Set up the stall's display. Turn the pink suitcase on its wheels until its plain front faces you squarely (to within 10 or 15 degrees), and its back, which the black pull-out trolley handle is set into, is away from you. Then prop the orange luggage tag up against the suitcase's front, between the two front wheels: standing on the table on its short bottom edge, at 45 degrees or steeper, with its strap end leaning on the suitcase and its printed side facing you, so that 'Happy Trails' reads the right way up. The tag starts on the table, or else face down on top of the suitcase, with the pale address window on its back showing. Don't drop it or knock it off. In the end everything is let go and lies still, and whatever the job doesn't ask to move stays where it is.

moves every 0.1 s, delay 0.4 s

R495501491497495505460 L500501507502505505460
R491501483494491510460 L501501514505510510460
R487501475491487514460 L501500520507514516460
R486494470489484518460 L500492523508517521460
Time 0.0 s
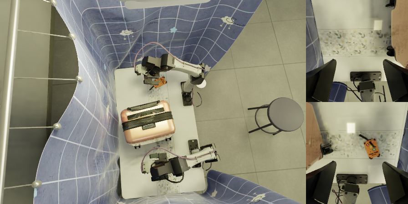C576 R492814367452587494490501599087 L504812231452587496492500600087

R483490466488482521460 L497489524508518524460
R482489464487481522478 L494489525508519524478
R481490463487481522500 L493491526508520524500
R480489463487480522500 L492490526508520524500
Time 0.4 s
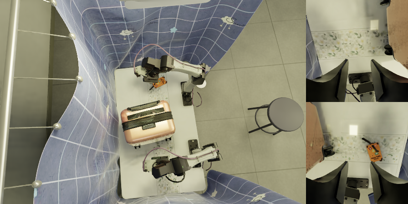C576 R490817365449585488485505599031 L505816234448585504498494600032

R480487463488480523500 L493489526508521525500
R481485463488480524500 L494488527508521526500
R483484462487480524500 L495488527508521526500
R483482462487480524500 L496487528508521526500
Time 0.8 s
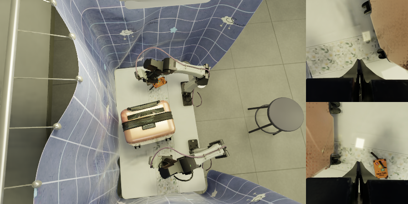C576 R486818357439574472471512595000 L506817241436574519514487598000

R483481462487479525500 L497485527508521526500
R484481463487479525500 L498485527508521526500
R486480463487479525500 L500485527508521526500
R487478463487479525500 L501485527507521526500
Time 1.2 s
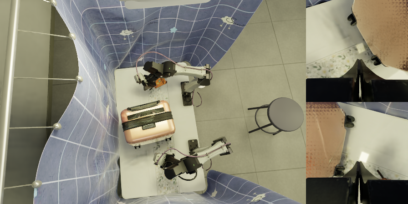C576 R480820349434560456455516588000 L506818247428559536532482593000

R489477463487479525500 L503485526507521526500
R490477464487480524500 L504484524507521526500
R494478472490484519500 L503484518505517521500
R495480475491485517500 L504484517504516519500
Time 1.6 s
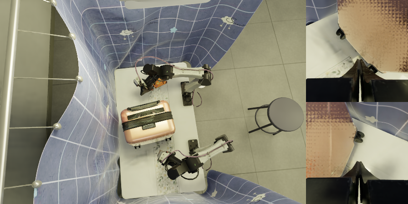C576 R475822340433544439439516578000 L506819254426541552549481585000

R495484477492486515500 L505485516504515518500
R497491477492487512500 L507488516504514516500
R499493481494489509500 L507489513504512513500
R500492483494490508500 L507487511503511511500
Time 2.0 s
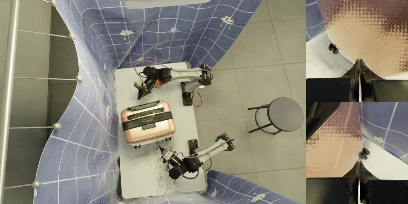C576 R471819333437525427427510567000 L506819259429524566564486575000

R500491485495491508500 L507489510502510510500
R501494484495490508500 L508492510502510509500
R501496484495490507500 L509494510503510508500
R501496485495490507500 L509494510502510508500
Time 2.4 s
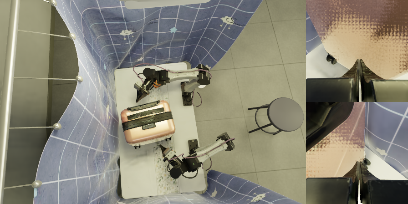C576 R469818329441515421421506560000 L506818262433514573573492568000

R502496488496492505500 L508493508502508507500
R504496490497494504500 L508492507501506505500
R506496492498495502500 L507493506501505504500
R506498493499495501500 L507494505500504503500
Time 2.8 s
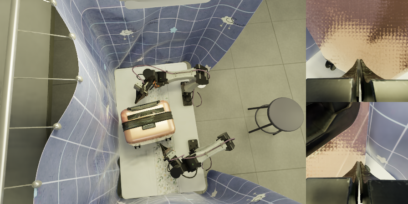C576 R467817326444509417417502556000 L507817264438508578578495563000

R506499493499496500500 L507495504500504502500
R506499494499496500500 L507496504500503501500
R504500495499497500500 L506497504
R503500497 L504497502
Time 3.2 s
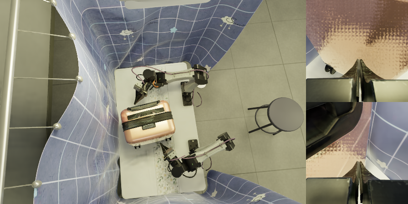C576 R467816325446505416416500554000 L507816264440505580580498560000

R502501498 L503498501
hold
hold
L499498499
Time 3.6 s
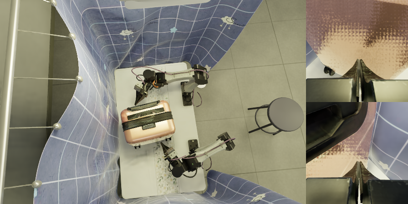C576 R468816323449504414414500551000 L508816265442504581581499558000

L499498499
hold
hold
hold
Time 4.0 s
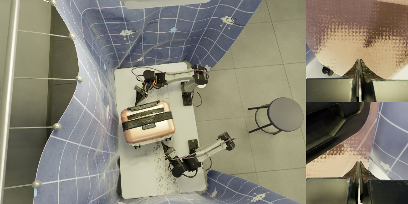C576 R468816323450504414414501551000 L509816266443504582582498557000

R501500493 L497500507
R503500486 L495500514
R504499482 L493500519
R502498484 L492503520
R496496489500500501500 L495505514501495499500
R495496488500494501500 L500506512501493499500
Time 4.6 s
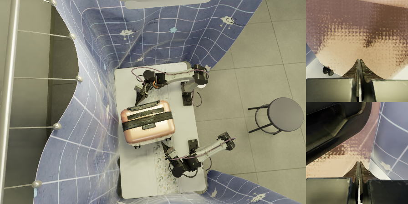C576 R469816321451504413413501549000 L509815266443504582582498557000

R494495480500483501500 L509506517501490499500
R493494473500475501500 L515506522501489499500
R495493469499470502500 L516506525502487498500
R500493467499468502500 L512509523503485496500
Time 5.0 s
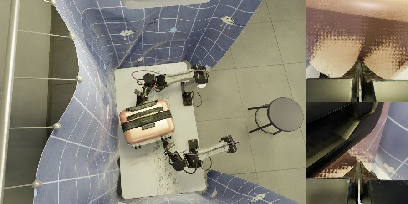C576 R468817318449505414414501551000 L509814272444504582583500556000

R505492472499471503500 L503513515503483493500
R507492477500475503500 L495517507503482492500
R509493487500483502500 L488517496502483492500
R508494494500489501500 L486516490502485494500
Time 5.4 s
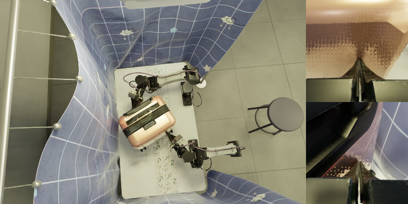C576 R462818311466505406406503534000 L518811282441502581581506559000

R502496503500492500500 L492514482501488495500
R496497509500493499500 L501512479501491496500
R487497517500494499500 L511510476502494497500
R481498524500497499500 L519509479502498497500
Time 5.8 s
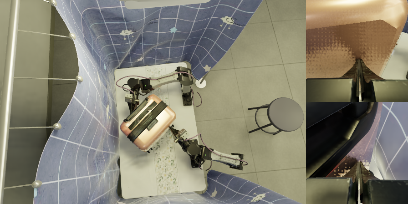C576 R461817305484504401401501516000 L521812288437502577577504563000

R489499535501503498500 L514509484501502496500
R502500541501507498500 L507509489500505495500
R513499542501508498500 L502507492500507495500
R523495543501509500500 L495503488499508496500
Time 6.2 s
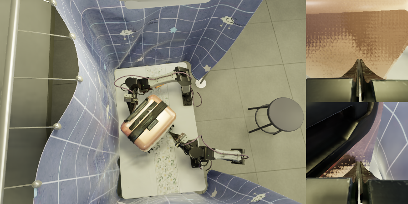C576 R460816306490503400400500510000 L521813279426503568568503573000

R528490542501509501500 L490501482500508497500
R528491539500509501500 L487500480500507498500
R530495537500509500500 L484501478501508499500
R532498535500509499500 L482499477501509500500
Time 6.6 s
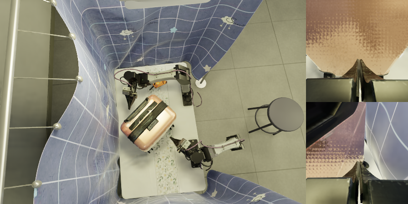C576 R459818318483504402402503517000 L522815272424506565565499576000

R532498534500510500500 L479499474501508501500
R536497531500510500500 L477500474501507501500
R539498528499510500500 L476501475501507501500
R539499526499510499500 L477501477501506501500
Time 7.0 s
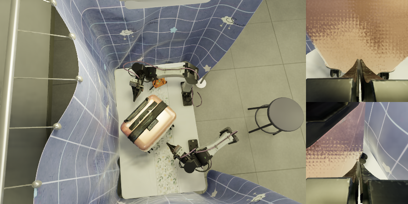C576 R466816331472504404404501528000 L516815263426509566566495575000

R542499521499510499500 L474501479501507500500
R544498517499510499500 L473504481501507499500
R545499513498510498500 L474502484501507499500
R545499507498510498500 L472503488502508498500
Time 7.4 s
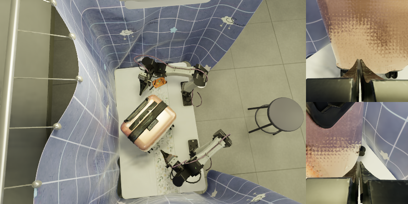C576 R477816341459504409409499541000 L506814252429510569569492572000

R544500501498510497500 L469504491503509496500
R541501497497509495500 L469504495504509496500
R540502491496509494500 L467504502504510495500
R538505487496510492500 L466505507504511494500
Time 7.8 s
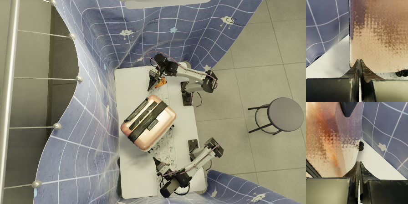C576 R490815347448503415415496552000 L495814242432512572572492569000

R533507486495510492500 L468504509504511493500
R527507486496511492500 L468507515504511492500
R520510487495511491500 L471510520504511490500
R516511488495511490500 L473509524504511491500
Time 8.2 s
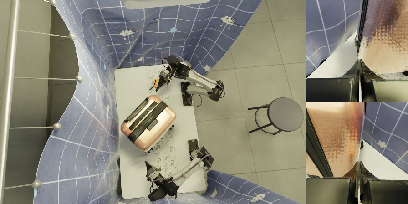C576 R501813346441502420420492559000 L485815238437513576576491565000

R510510493496510491500 L481510519503508491500
R504509498496510491500 L488512518503506491500
R500509501496510492500 L491511517503505491500
R501507501497509494500 L490510518503506491500
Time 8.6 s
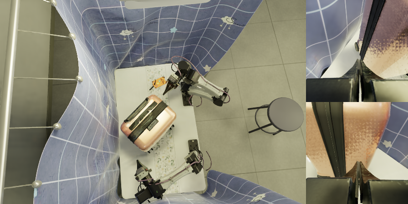C576 R514812338437501422423491563000 L471813240447514584583489554000

R501506501498508495500 L490511517504506490500
R500506502498508495500 L493513515504505490500
R500506502498507496500 L496514514503504490500
R500505502499507496500 L496512514503504491500
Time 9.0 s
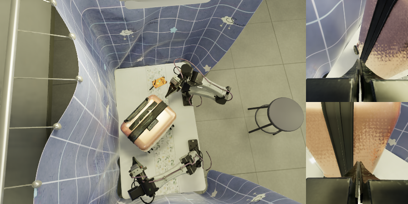C576 R516813335435502424424495565000 L466813244453515587586489549000

R500505503499506497500 L495511514502504492500
R500504502499506497500 L494512514503504492500
R500504503499506497500 L496514511503503492500
R500504503499506497500 L498513509503502492500
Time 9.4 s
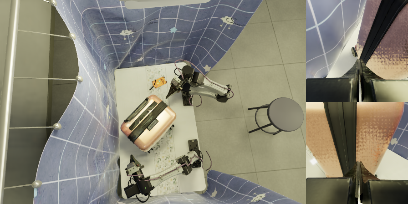C576 R517814334433502426426497567000 L463813247457515589588485545000

R498504505500506497500 L499513507503502492500
R499504505500505498500 L499512507502502492500
R499504505500505498500 L499512507502502492500
R499503504500504498500 L500513507502502493500
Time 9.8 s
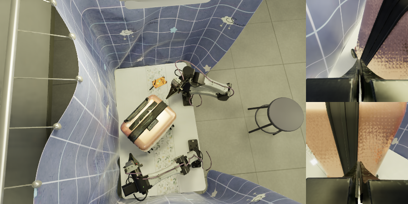C576 R518814333433502426426498567000 L461813249459515590589485543000

R500503504500504498500 L500512506502501494500
R500502503500503499500 L500508504501501496500
L500505501
L500502500
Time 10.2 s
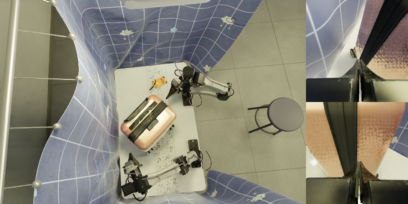C576 R517814333432503427427499568000 L461813250460516590589483543000

hold
L500498500
L500497500
L500497500
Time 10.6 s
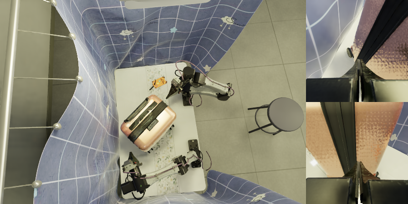C576 R518815334430504429429500570000 L461816251462516591588478541000

L500497500
hold
hold
hold
hold
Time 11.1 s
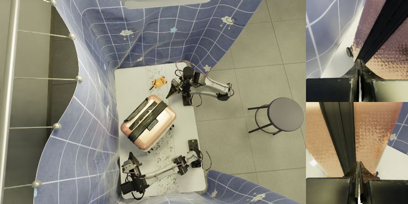C576 R518815334429504429429500571000 L461816251462517591588477541000

R497498496 L505500505
R493498492 L509499509500501500500
R490498488 L513499514500502501500
R485498488 L514492516499502504500
R477499490499505500500 L517489517499503505500
R472500491499507499500 L517487517498503506500
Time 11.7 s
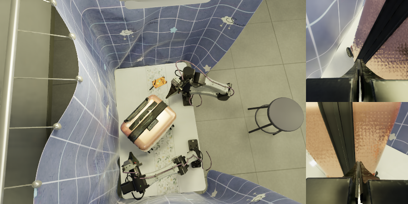C576 R518815334430504429429500570000 L462817251462517591588476541000

R471501491499507499500 L516490516499502505500
R472500491499507500500 L517493516499501504500
R472498498499504501500 L519492508499498506500
R471497504498501502500 L520491499499494509500
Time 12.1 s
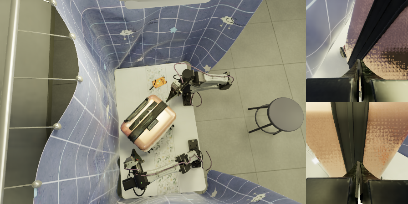C576 R517815328434504425425499566000 L466818256465517592589474538000

R465497510498496502500 L530491493500489510500
R463497508498489502500 L538490490501486510500
R476497498498485503500 L528487492501488510500
R481494491499480504500 L526484494501488512500
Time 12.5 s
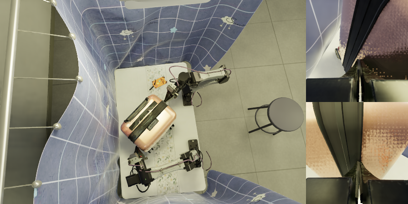C576 R510816326431506428428500570000 L471819260465517592590477538000

R481488488499478507500 L526487493500487513500
R485486489499480507500 L524490495501489510500
R480486488500480507500 L529486500500489511500
R477485487500481508500 L531487502499487513500
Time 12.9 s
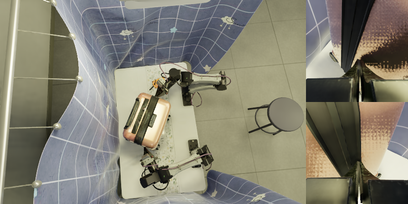C576 R496818334428508432432504573000 L483819258452515587585483550000

R482483487500483509500 L528490503500489511500
R485482486500484510500 L524487504499490510500
R489484486500485509500 L518488503499491509500
R495484487500486508500 L512493501499493507500
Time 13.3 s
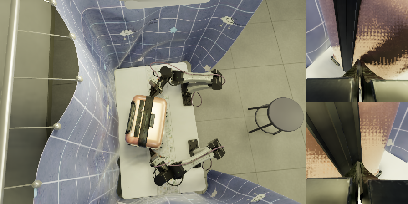C576 R488820334436508423424507564000 L492818257440511579578489561000

R500485490500488507500 L507494499499496506500
R504487499500490507500 L502495488499498504500
R505487506500491506500 L501497481499498503500
R504489506500492505500 L501497482499499504500
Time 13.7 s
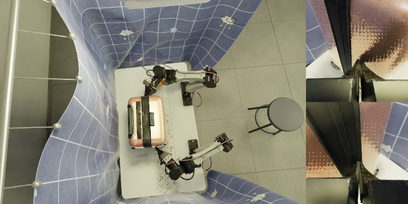C576 R480819333442507419419506559000 L501817258431507572572495569000

R502490507500493504500 L502492486498500504500
R502491505500493503500 L503490489498500505500
R501491505500494503500 L503486489497499506500
R501491504500494502500 L503488490497499505500
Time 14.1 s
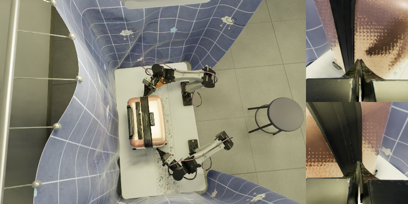C576 R480817334445505417417504555000 L502817255429505570570495571000

R501493504500494501500 L502488490497499504500
R501493504500495501500 L502489490497499504500
R501495505500495500500 L503492490498499503500
R502497502500495499500 L503494492498499503500
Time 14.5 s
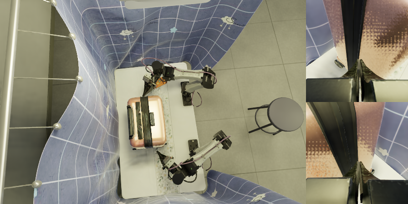C576 R480815338446504416416502554000 L502816252429504570570494572000

R502499500500495499500 L502494495498499503500
R502501498500495498500 L502495498497500503500
R502502497500496498500 L502495498497500503500
R501501497499496498500 L502495498498500503500
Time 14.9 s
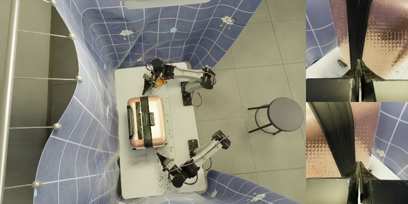C576 R480813340446503416416500554000 L502814249428504569569495572000

R501501498499496498500 L502496498498499503500
R501500498499496499500 L502496498498499503500
R501499498 L501497499498500503500
L501497500498500503500
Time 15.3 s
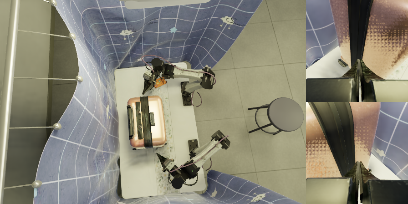C576 R480812340447504415415500553000 L502813248428505569569495572000

hold
hold
hold
L500504500
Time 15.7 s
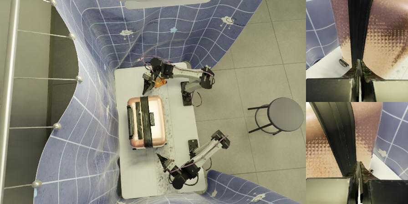C576 R480813340450504414414501550000 L502813248428504569569497573000

L500504500
L500502500
hold
hold
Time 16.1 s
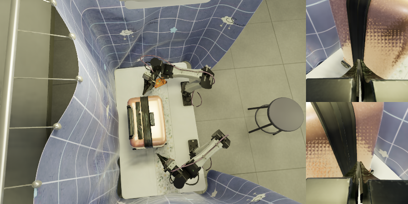C576 R480813340450504413413501550000 L502812248428504569569500573000

R502508505503503497540
R504516509507506493540
R507527514511509488540
R510536517514512484540
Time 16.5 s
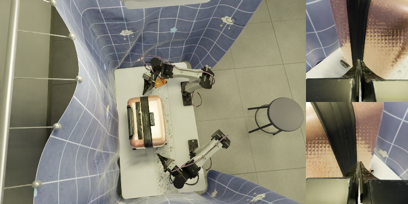C576 R480813340450504413413501550000 L503812248428504569569499573000

R513545520516513480540
R516549522518512478525
R518549524519511477506
R519550526520510476500
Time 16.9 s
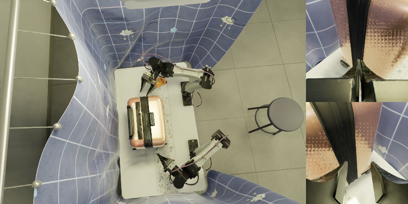C576 R481814342448510415415502553052 L503812248428504569569499573000

R520549527520509476500
R521547527521508476500
R522544529521508476500
R523542530521507476500
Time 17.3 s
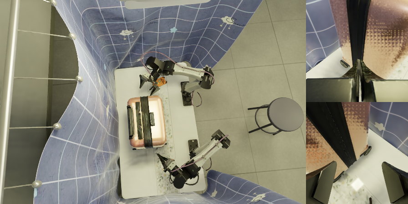C576 R483824348442532425423507563085 L503812248428504569569499573000

R525541531521507476500
R525540532520507476500
R526539532520507476500
R526537533520507476500
